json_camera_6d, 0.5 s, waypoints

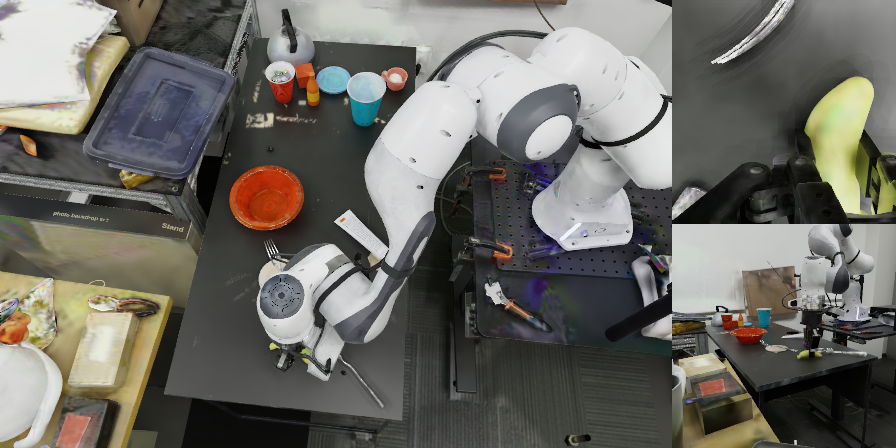R -82 262 1042, 1 45 89, -43 81 -40, 26. Camera 1064, -1 -46 -89
{"arm": {"position": [-0.082, 0.262, 1.042], "rotation": [0.902, 0.383, -0.199, -0.432, 0.806, -0.405], "gripper": 0.026}}

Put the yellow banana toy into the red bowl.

{"arm": {"position": [-0.096, 0.165, 0.984], "rotation": [0.970, 0.212, -0.119, -0.243, 0.867, -0.435], "gripper": 0.000}}
